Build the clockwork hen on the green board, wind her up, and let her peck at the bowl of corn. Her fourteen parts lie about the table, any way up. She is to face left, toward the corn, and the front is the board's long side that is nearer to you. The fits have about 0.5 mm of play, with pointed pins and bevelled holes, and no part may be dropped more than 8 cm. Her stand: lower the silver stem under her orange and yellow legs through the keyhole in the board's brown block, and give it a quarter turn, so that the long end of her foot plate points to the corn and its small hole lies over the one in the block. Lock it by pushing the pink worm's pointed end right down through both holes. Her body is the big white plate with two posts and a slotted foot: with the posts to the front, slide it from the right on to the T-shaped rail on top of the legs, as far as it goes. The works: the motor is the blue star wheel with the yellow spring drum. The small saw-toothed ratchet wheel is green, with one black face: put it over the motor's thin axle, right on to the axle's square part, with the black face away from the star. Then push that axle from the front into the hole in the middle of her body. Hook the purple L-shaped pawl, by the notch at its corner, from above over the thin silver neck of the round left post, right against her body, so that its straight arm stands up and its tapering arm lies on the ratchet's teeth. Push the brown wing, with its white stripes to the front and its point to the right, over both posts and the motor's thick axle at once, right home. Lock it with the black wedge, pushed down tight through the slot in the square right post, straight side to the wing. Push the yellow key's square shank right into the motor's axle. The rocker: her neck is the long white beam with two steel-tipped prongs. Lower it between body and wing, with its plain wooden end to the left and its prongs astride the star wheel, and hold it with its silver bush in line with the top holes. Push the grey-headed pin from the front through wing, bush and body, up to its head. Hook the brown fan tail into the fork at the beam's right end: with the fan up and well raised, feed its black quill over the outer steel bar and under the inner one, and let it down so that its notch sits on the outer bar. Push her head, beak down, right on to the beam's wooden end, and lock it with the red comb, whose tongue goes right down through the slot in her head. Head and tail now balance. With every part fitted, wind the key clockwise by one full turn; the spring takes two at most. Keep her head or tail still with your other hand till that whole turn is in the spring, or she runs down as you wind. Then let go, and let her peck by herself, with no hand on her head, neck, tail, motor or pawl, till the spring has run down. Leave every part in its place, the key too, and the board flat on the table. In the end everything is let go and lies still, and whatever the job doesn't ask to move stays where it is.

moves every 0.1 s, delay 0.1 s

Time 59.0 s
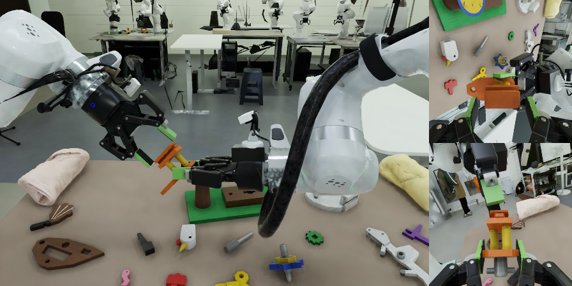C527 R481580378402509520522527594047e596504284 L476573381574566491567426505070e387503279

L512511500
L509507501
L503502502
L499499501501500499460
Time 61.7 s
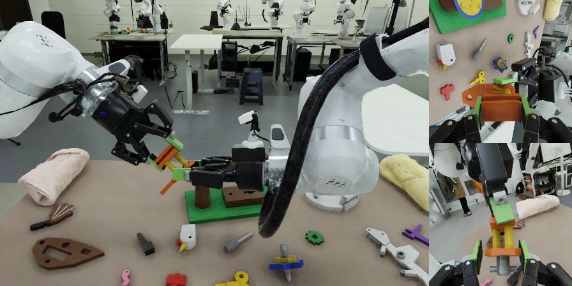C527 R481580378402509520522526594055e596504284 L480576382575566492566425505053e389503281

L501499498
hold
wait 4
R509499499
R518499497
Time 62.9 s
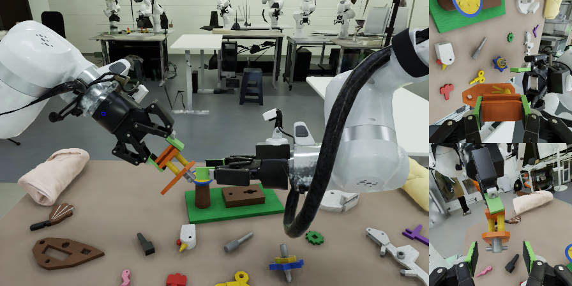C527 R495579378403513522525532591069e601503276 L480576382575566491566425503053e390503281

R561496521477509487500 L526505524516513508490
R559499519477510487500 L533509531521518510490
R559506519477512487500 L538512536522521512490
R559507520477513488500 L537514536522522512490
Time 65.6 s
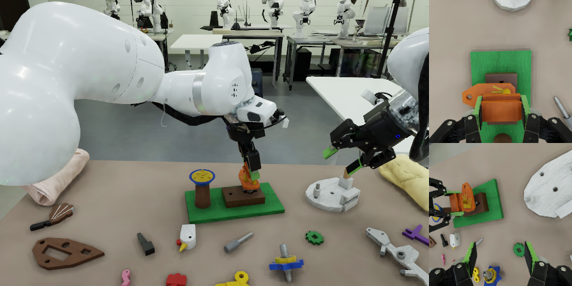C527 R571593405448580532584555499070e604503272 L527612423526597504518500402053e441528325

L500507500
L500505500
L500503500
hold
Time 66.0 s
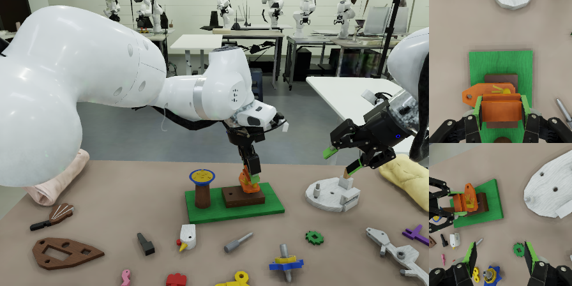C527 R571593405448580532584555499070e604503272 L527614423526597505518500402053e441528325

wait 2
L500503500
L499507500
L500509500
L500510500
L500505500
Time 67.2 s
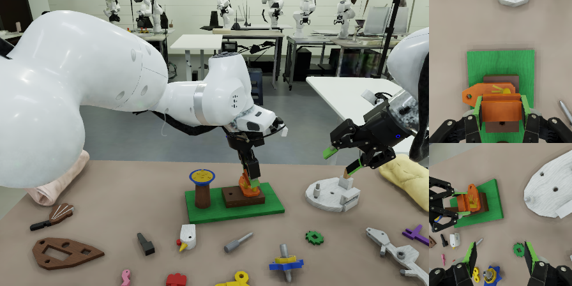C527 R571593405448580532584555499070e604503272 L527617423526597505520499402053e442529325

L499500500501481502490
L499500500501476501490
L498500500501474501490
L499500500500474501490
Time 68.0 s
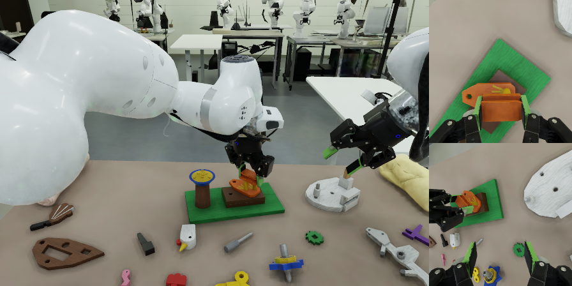C527 R571593405448580532584555499070e604503272 L526617424516597519578499437053e446528319

L499500499500474501490
L499500499500474501490
L499500499500474502490
L499500499500474502490
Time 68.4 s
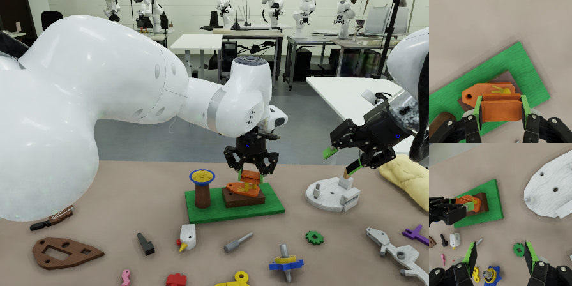C527 R571593405448580532584555499070e604503272 L526617424508597524596499472053e449529317

L500500499500474501490
L500500499500474501490
L500500499500480501490
L501500499500486501490
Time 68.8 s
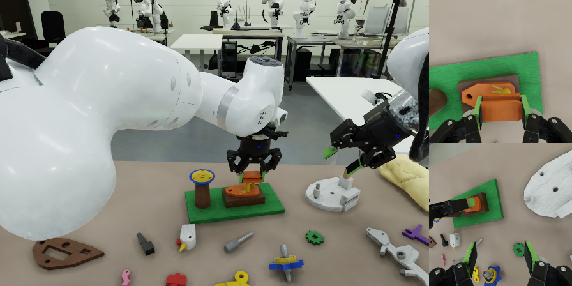C527 R571593405448580532584555499070e604503272 L526617424498597525600499509053e453532316

L500500499500493500490
L501500499
hold
hold
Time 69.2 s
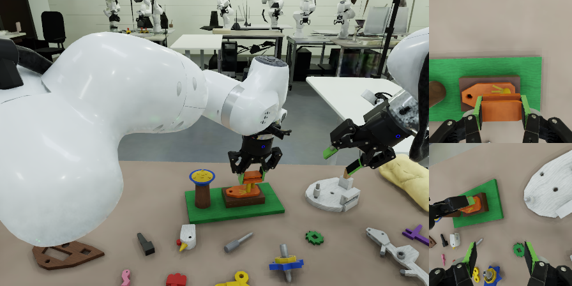C527 R571593405448580532584555499070e604503272 L526617424496597524598500518053e454534316

hold
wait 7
L500500501
L500500501500500500514
L500500500500500500508
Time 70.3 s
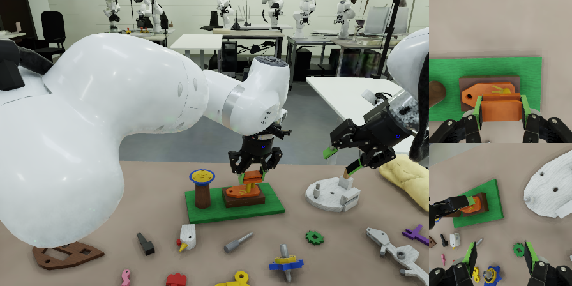C527 R571593405448580532584555499070e604503272 L526617424496597524598500518053e455534316

L500500500500500500508
L498500502
L496500505
L498500503
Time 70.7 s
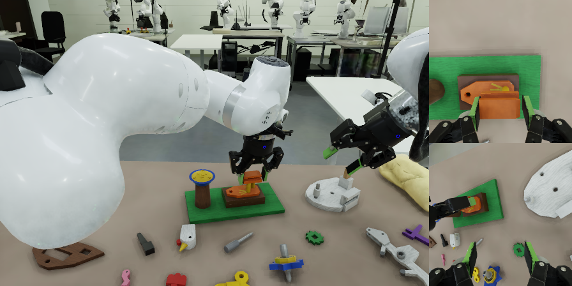C527 R571593405448580532584555499070e604503272 L526617424496597524598500518061e455534316

hold
hold
hold
hold
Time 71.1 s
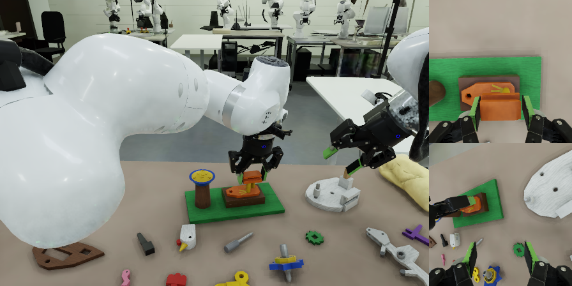C527 R571593405448580532584555499070e604503272 L526617424496597524598500518061e455534316

hold
L500491498
L501483496
L495472489498500500470
L490469484496500500470
L469478474488501499473
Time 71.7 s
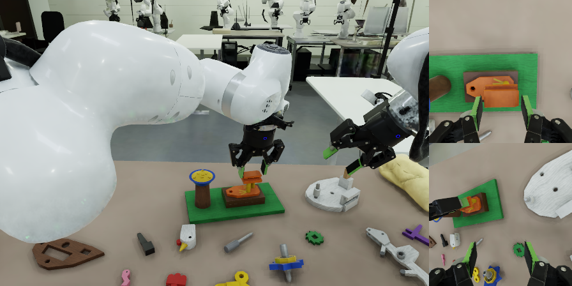C527 R571593405448580532584555499070e604503272 L525609422496597523598500518053e452531315

L452489465481502498482
L443499462477502496491
L447500463478502496500
L450505462478503497500
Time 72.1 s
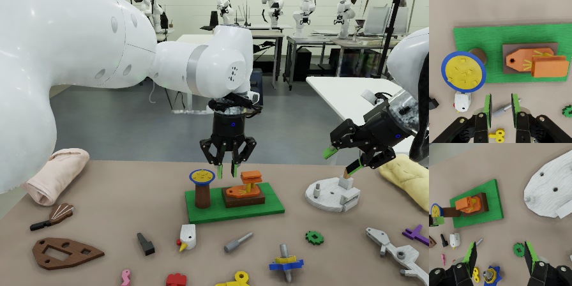C527 R571593405448580532584555499070e604503272 L505605408498600496599502516031e440520313

L450507463479503496500
L449509463479502496500
L449511462479502496500
L451515463479502496500
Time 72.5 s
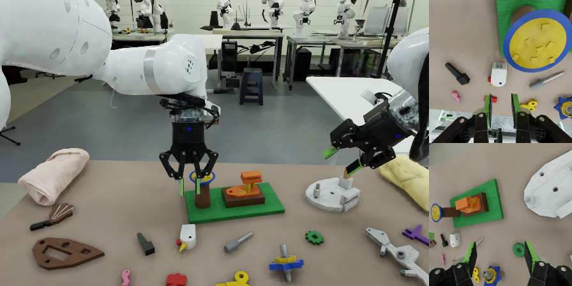C527 R571593405448580532584555499070e604503272 L483608393502594466599503512031e430515314

L452517465480501495500
L452519465480501495500
L453520465480501495500
L465526465485501496500
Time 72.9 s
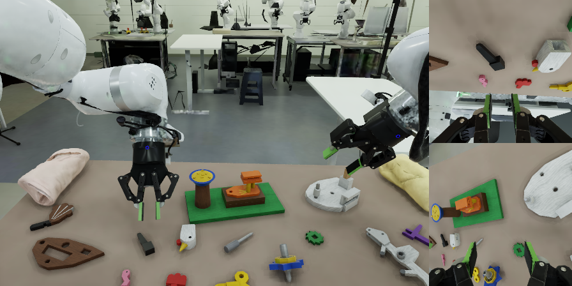C527 R571593405448580532584555499070e604503272 L461615378505579439599501510031e425514317

L478531466490501497500
L495525471496501498500
L501518480
L503506491
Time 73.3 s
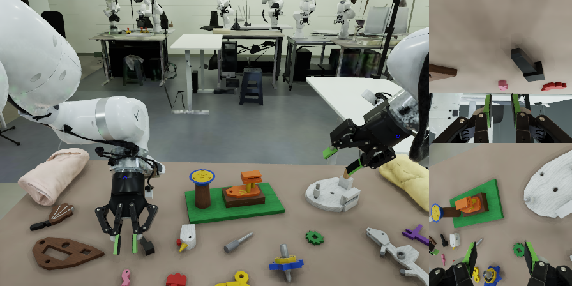C527 R571593405448580532584555499070e604503272 L453627366506570429600500509031e424515318

L501501496
hold
hold
hold
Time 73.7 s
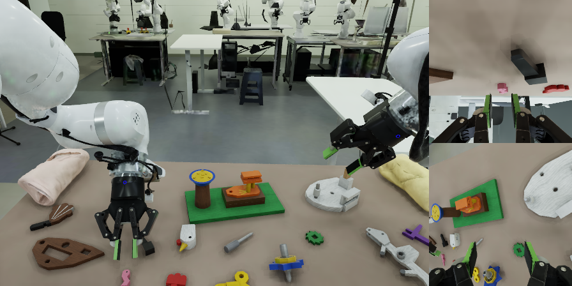C527 R571593405448580532584555499070e604503272 L453628364507571430600499509031e424514317

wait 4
L501504493
L502509487500499500500
L502512485
L502512488
L502508493
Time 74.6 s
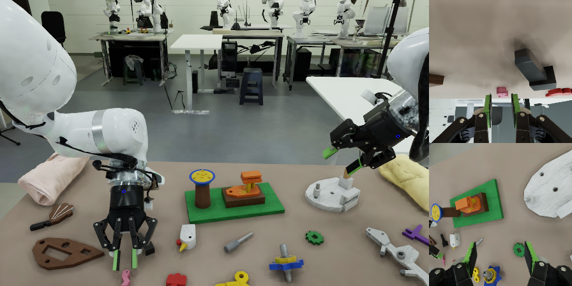C527 R571593405448580532584555499070e604503272 L454631360508570429600499510031e423513316

L502506495
L501503498
hold
L500500500500500500469
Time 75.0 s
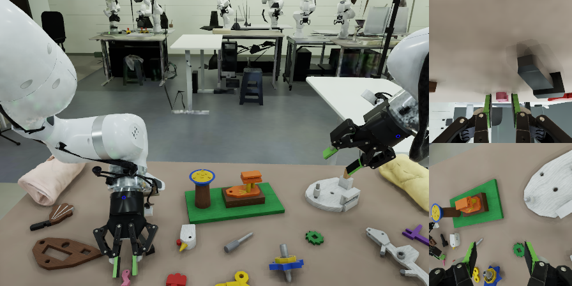C527 R571593405448580532584555499070e604503272 L454633358508570429600499510031e423513316

L500500500500500500469
L500500500500500500472
L500500500500500500481
L500500500500500500486
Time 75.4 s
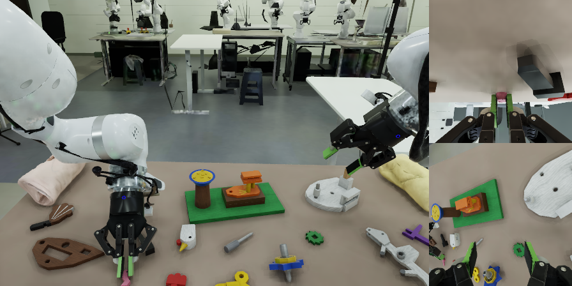C527 R571593405448580532584555499070e604503272 L454633358508570429600499510014e423513315

L500500500500500500486
L500500500500500500486
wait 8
L500488500
L500475500
L499467500
L498470500
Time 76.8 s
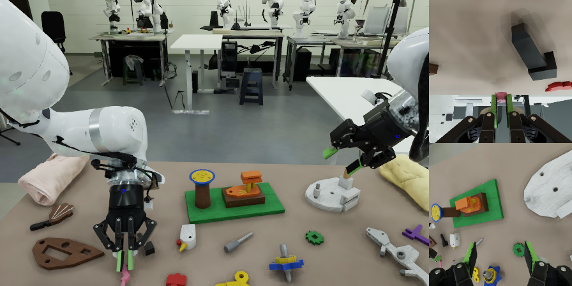C527 R571593405448580532584555499070e604503272 L454627358508570430599498510014e421511314

L498487500
L499497500
L499502500
hold
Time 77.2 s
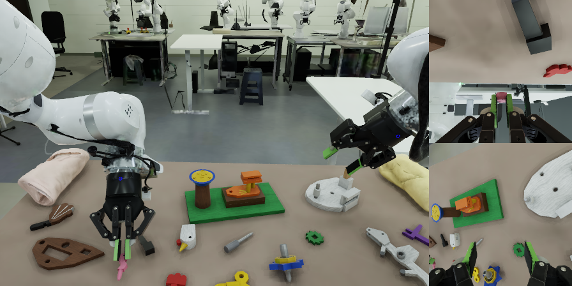C527 R571593405448580532584555499070e604503272 L454621358508570429599499510014e418510311

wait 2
L506494507504500501490
L511487513509500502490
L523474523517500504490
L529468529523499505490
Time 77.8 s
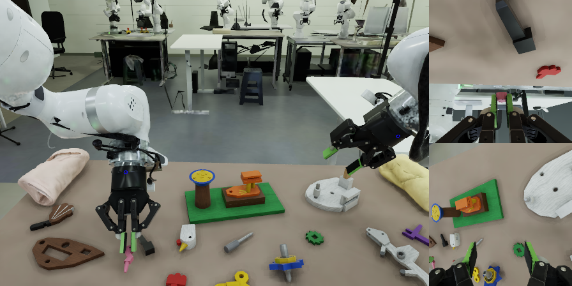C527 R571593405448580532584555499070e604503272 L458617362507577437600500510014e417508309

L535467535527499505490
L536471537528499506490
L538477541530498506490
L540480542531498506490
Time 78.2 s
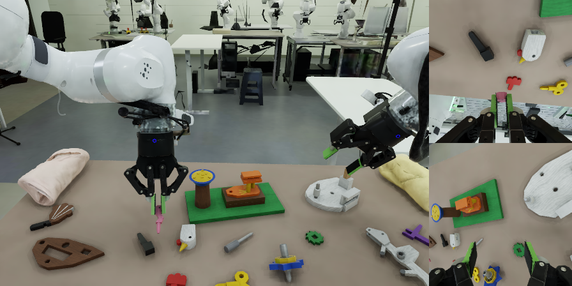C527 R571593405448580532584555499070e604503272 L473604378501596472599502512014e412505300

L540486543532498505490
L540490545533498505490
L541498545533498505490
L542504545532498505490
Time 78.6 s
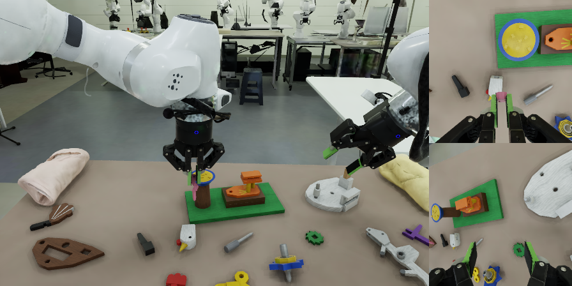C527 R571593405448580532584555499070e604503272 L491598397494598520599502515014e416506299

L539509543530498504490
L536510541529498503490
L530514534525498502490
L526517529521499502490
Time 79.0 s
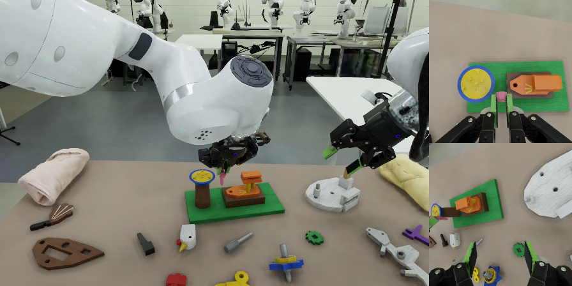C527 R571593405448580532584555499070e604503272 L507602413489580559598500518014e428510303

L514519517511499501490
L504518507504500500490
L498508501
hold
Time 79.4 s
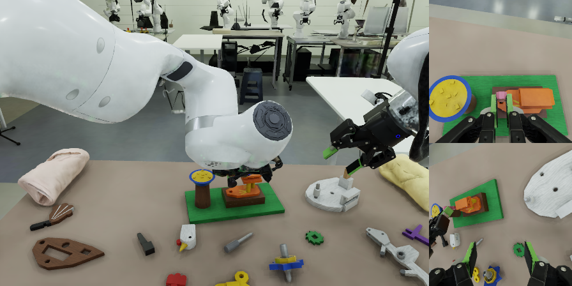C527 R571593405448580532584555499070e604503272 L512610419487571569598499519014e437515306

hold
hold
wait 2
L499504499
L499509499
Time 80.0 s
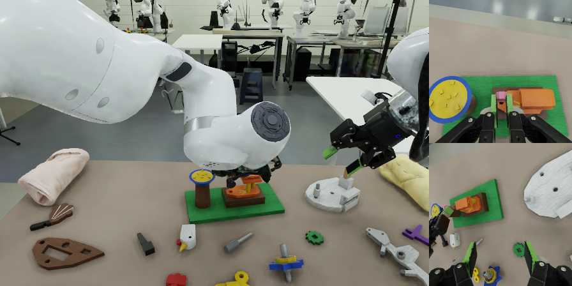C527 R571593405448580532584555499070e604503272 L512610419488571569598499519014e437515306

L500511500
L501510501
L501508502
L501507501
